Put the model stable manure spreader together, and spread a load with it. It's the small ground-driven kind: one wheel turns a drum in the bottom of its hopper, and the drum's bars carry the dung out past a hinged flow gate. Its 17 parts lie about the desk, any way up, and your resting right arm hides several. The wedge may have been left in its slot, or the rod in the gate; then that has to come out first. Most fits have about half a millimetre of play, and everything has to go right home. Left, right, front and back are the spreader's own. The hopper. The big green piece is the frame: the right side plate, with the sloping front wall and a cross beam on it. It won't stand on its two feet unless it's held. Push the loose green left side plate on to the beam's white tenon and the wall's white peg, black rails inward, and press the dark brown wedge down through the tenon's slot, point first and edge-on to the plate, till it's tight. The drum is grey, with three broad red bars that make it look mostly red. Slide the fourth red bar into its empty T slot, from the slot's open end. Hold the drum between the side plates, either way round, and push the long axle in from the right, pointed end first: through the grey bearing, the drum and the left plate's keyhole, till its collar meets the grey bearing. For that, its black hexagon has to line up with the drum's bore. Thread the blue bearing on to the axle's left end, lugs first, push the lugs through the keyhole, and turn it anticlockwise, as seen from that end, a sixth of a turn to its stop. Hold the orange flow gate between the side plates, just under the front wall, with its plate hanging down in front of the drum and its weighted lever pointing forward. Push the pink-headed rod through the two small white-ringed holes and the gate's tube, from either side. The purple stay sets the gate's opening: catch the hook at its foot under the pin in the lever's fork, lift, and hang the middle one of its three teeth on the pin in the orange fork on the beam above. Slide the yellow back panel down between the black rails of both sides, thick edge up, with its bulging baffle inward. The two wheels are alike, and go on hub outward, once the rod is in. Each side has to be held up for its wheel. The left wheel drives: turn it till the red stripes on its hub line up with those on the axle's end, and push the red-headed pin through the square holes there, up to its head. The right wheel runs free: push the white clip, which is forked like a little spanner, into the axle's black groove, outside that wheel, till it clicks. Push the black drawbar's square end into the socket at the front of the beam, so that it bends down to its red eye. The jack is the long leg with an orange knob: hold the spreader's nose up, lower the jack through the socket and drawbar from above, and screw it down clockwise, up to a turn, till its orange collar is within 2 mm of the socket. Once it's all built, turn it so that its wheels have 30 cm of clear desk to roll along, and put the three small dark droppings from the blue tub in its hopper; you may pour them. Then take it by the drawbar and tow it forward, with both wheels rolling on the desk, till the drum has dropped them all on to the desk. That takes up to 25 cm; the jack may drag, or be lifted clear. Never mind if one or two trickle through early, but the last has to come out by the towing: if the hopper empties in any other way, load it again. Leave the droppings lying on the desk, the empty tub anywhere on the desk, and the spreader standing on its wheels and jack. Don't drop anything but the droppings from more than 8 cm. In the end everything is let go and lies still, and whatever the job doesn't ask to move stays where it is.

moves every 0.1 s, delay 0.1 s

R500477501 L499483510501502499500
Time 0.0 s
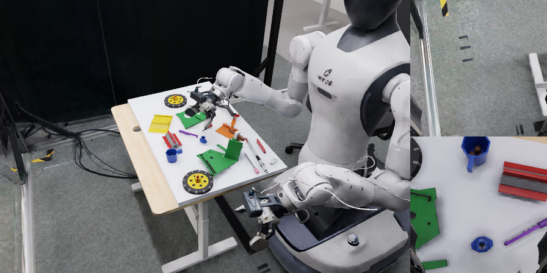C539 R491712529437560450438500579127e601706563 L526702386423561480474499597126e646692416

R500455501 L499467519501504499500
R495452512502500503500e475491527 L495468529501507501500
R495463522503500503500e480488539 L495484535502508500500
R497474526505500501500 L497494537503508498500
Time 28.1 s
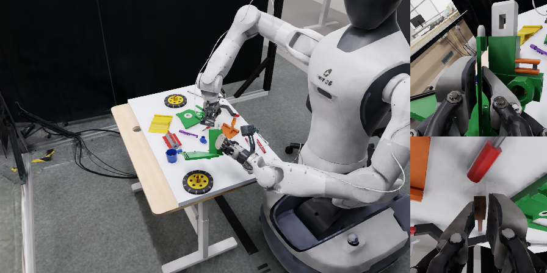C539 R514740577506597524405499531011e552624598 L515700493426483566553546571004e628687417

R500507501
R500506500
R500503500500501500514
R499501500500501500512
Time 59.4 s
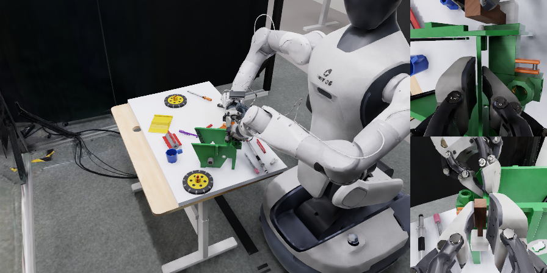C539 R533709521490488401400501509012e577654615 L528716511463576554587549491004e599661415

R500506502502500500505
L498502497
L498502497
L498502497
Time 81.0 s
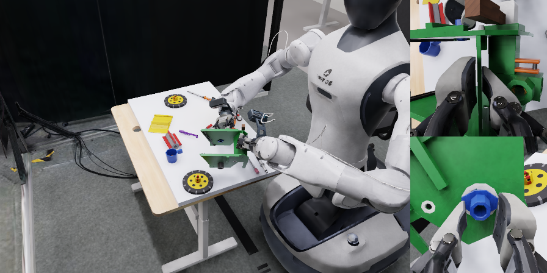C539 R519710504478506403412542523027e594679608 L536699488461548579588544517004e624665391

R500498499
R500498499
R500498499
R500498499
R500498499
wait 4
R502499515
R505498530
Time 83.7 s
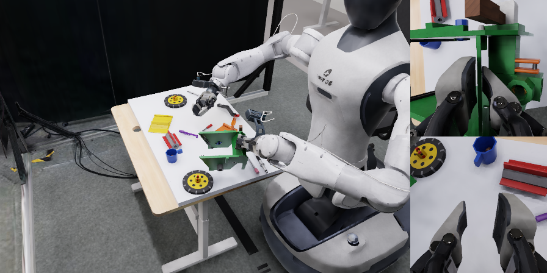C539 R494710543447542426427521565027e597660619 L533700489455552573587544522004e622666393

L491485528493486498498
L490488526493485498498
L491490527493485497498
L491496527493486497498
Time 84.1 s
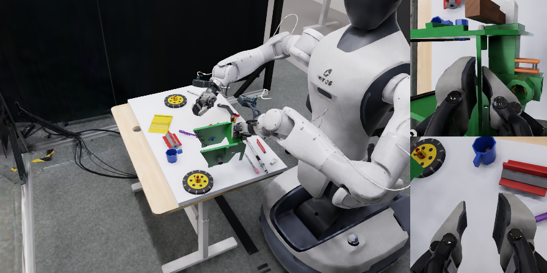C539 R494710543447542426427521565027e597661619 L529696498442562554582544537004e614668403

L490501526492486498498
L489509524491485497498
L489513526492485497498
L489519525492485497498
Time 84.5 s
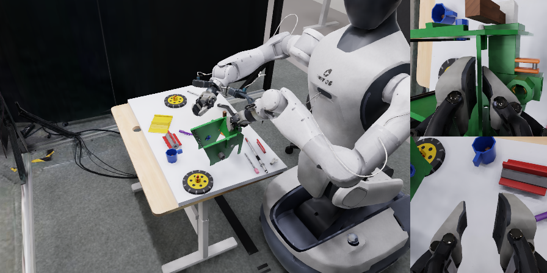C539 R494710543447542426427521565027e597661619 L524698508436570532574545550004e604669420

L490522522492486497498
L494515513494491498498
L496515507496495499498
L496517503498496500498e496495509
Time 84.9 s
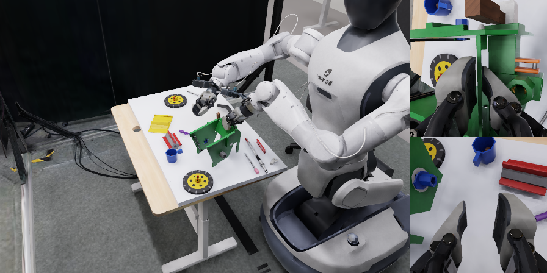C539 R494710543447542426427521565027e597661619 L521705516434574515566548557004e598668436

L498518503498497499498e496495507
L497513501497498500498
L498507502
L499507501
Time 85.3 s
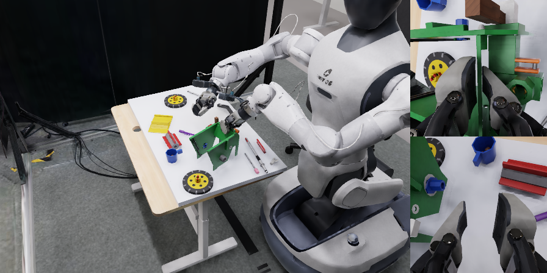C539 R494710543447542426427521565027e597661619 L520710517434575510565549559004e597667439

L500507500
L500508499
L500507499e498496498
L500508499e497496498
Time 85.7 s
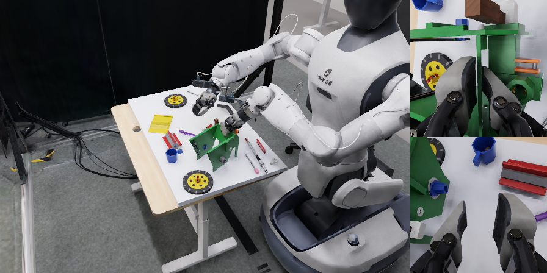C539 R494710543447542426427521565027e597661619 L520713518434575510565548559004e598668440

L498507498
L499505498
L500502499
hold
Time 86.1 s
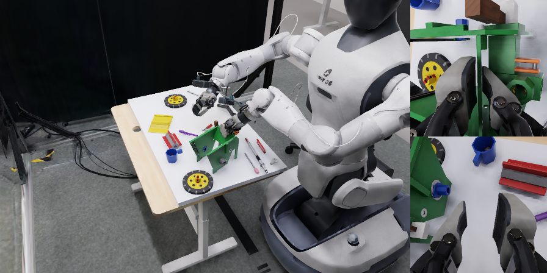C539 R494710543447542426427521565027e597661619 L520715517434575510564549559004e597667440

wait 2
L500500499500500500514
L500500499500500500511
L500500499500500500508
hold
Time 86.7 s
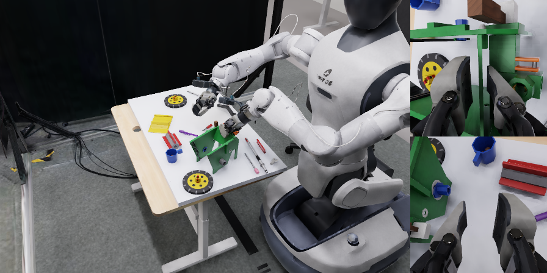C539 R494710543447542426427521565027e597661619 L520715518434575510564549559014e597667439

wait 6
R496502498505496500500 L510489499
R493505496510491501500 L520478498
R492502497509492502500 L516480501
R492503497510492502500 L516486505501506495500
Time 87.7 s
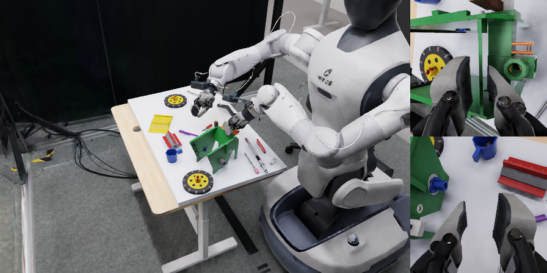C539 R493711542452548426422515561027e591657619 L525710517434575510564549559014e597666437

R491506496512490502500 L521489507501510490500e493487489
R489505495514488503500 L523486509503511488500e491484489
R489506496514488502500 L523486508502512488500
R488505495514488502500 L524485508504511487500
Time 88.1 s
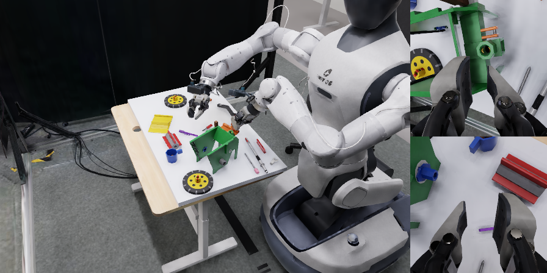C539 R489713541461559429413503550027e579647617 L535706520449584520579536549014e595663433

R489506496515488502500 L527485508505510486500
R490508497515487502493 L528486508507509485500e494485489
R491509497515488502493 L528487508508508485500e493483487
R490509497515488502500 L525493504507507487500
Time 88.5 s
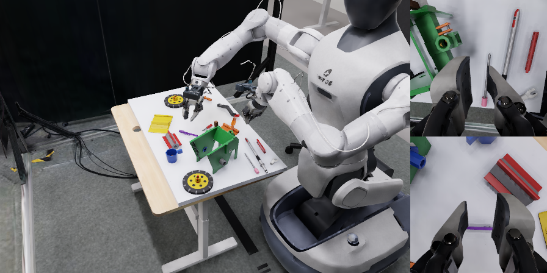C539 R484715539471572437406492534023e564632610 L547701524473590534591513539014e594660430

R490507495514487501500 L528499506508506486500
R490506495513489502500 L524515505508504487500e505504490
R491505495511491502500 L519527504507503489500e505504489
R493504495509492501500 L514530500504502492500
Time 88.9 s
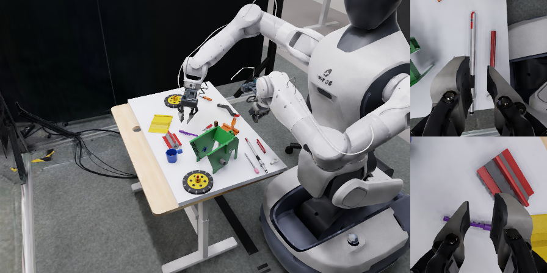C539 R480719538480584449402485514021e553624599 L558705526495588547595489530014e595661426

R493504496508492501500 L511532501503501494500
R493504496509492501500 L509535502503500495500
R493504495509492502500 L508539500502500495500
R495502495505495501500 L506526499501500497500e504506500
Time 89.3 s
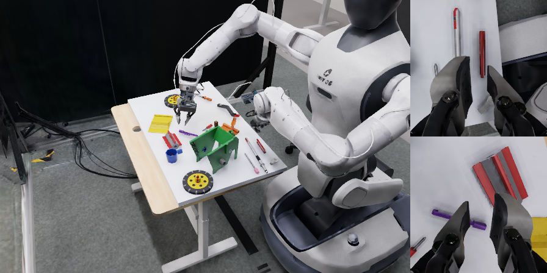C539 R478720538483589457402483502021e549621592 L562716527501586551594482529014e598665425

R496503496505495500500 L505526499501500497500
R495503496507494501500 L505529501501500497500
R494502494507494502500 L505532499501500496500
R496502496506495501500e492494482 L505526501501500497500
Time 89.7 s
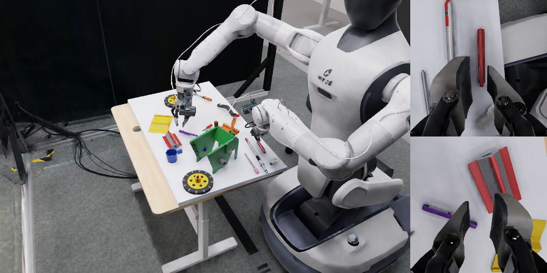C539 R475721537485593466402481492021e545620585 L564728527505585553593477528014e600668425

R498502497503497500500e495494487 L503515500
R495504498507493501500 L503505501
R491505497512489502500
R494504494508493501500
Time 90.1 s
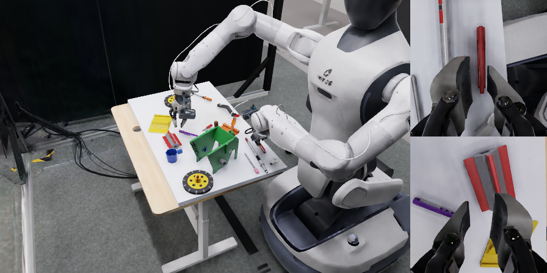C539 R473722537486595473403481483021e543619580 L564731527506585553593476528014e601670426

R495503494506494501500
R494504496508493501500
R494504494508493501500e493497472
R497503495504495500500e496496478
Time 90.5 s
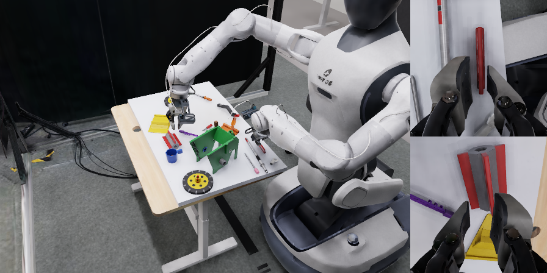C539 R470723535487598483406483470021e539618571 L564731527506585553593476528014e601670426

R497503499505496501500
R496504500507495501500
R495504497508493501500
R495504496507494501500
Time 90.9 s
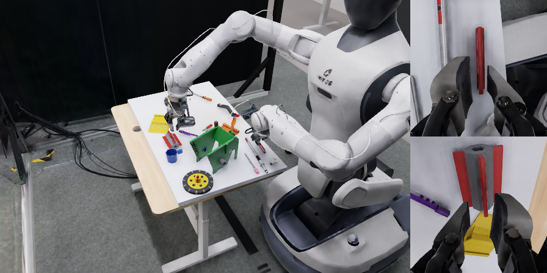C539 R469724535487599490408484463021e538618564 L564732527506585553593476528014e601670426

R498503497504497500500e498500483
R500502498e499498489
hold
hold
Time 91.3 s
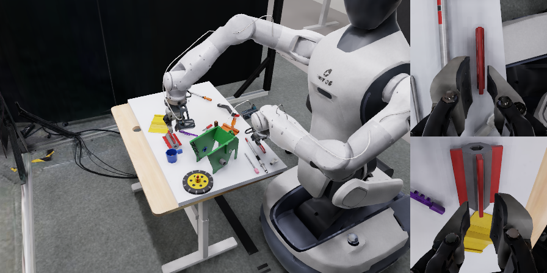C539 R468725534487599495410486459021e537618559 L564732527506585553593476528014e601670426

R501501497
R501501497
hold
hold
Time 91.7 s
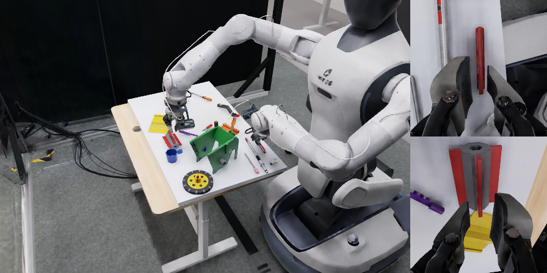C539 R468725534487599495410486459021e537619559 L564732527506585553593476528014e601670426

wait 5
R499508500 L500508505
R498515500 L501513508
R499516500 L503514508
R498512498 L502511507501500501500
R498507498 L501507504
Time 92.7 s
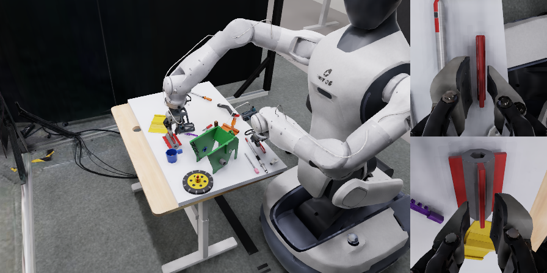C539 R467730534487599495410486459021e536622557 L564736530505584553593476528014e602671429

R498506499e499501490 L501506503
R498506499e500500488 L500506503
R498506503 L501506504
R499506503 L501506503
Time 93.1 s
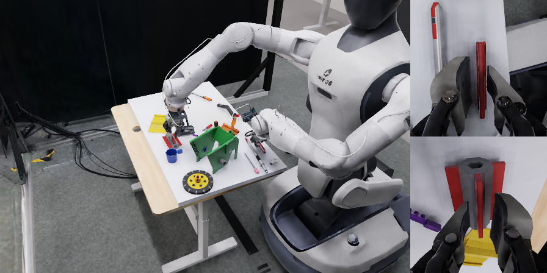C539 R467733533487599495410486459021e536624554 L565739532505584554593477528014e602672431

R499506501 L501505504
R499506500 L501505503
R499504500499499500480 L501503502500501499487
R499501499499499500480e500500495 L501502500500500499487
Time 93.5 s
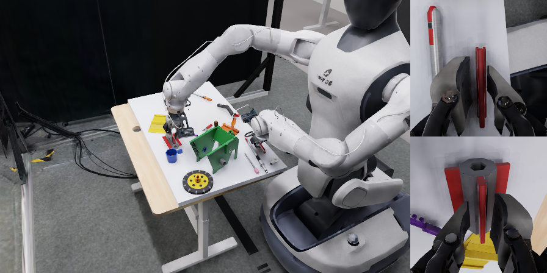C539 R467736534487599495410486458016e536625553 L565740533505584554593477528010e602673432

R498500500500500501489e500499495 L500500500500500500495
R500501502501500500495
R500501501501500500495
R500501501500500500495
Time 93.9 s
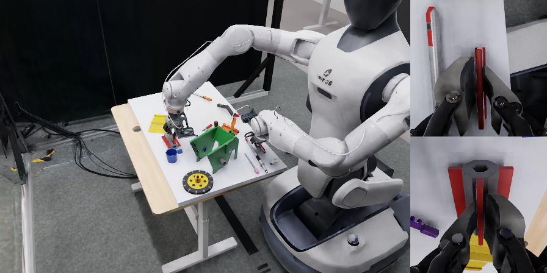C539 R466735533487599493410486458006e536625552 L565741533505584554593476528006e602672432

hold
hold
R500501502
R500501502
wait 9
R501484501500501500495 L501483499500499499496
R502467501500502501495 L502467498501498499496
R501456495496509504495 L505461495507493496496
R503457491493515506495 L510466489510489491496
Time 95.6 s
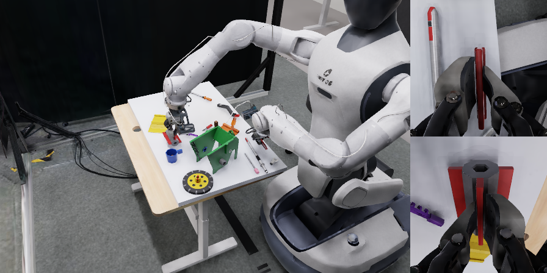C539 R468729534486599494409485462006e537619555 L566733532506583555592474530006e602672429

R506463492492516506495 L508473485511488489496
R507466492491516505495 L504474488512488490496
R508470493491517504495 L498475487511487490496
R507472493492517504495 L495476487511487490496
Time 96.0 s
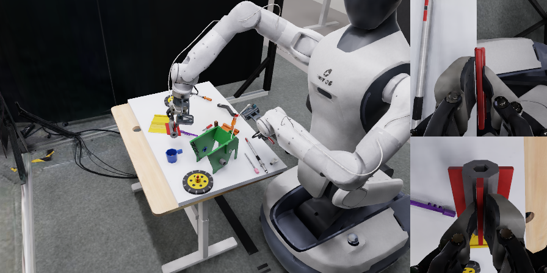C539 R470716531476596487404475487006e542606562 L568721527507573568580455539006e609674418

R507474492492516504495 L490476486512487490496e521511488
R508475492491516504495 L487477485512487489496e521511490
R508477493490517503495 L484477484513487489496
R508478493490517502495 L482478482512488490496
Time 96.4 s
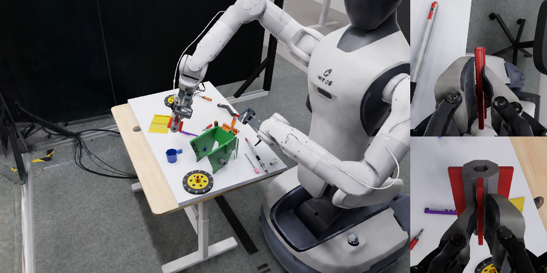C539 R473707528468593483406470515006e547599569 L565712521504560580564437543006e616678412

R508479492490516502495 L480479480512488490496
R508479491490515501495e511496523 L478479478512487490496
R508480491490515500495e510499523 L476482476512487491496
R507481489489515500495 L476483476512488491496
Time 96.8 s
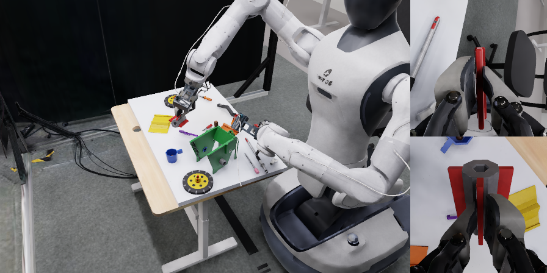C539 R477700526462590479413473542006e551596576 L557703513498544590547421540006e622679409

R504486492493509501495 L484490484508493494496
R504488493493508500495 L483491483508493495496
R505486492490511499495 L479487479510491493496
R504487493492509500495 L480491481508492494496
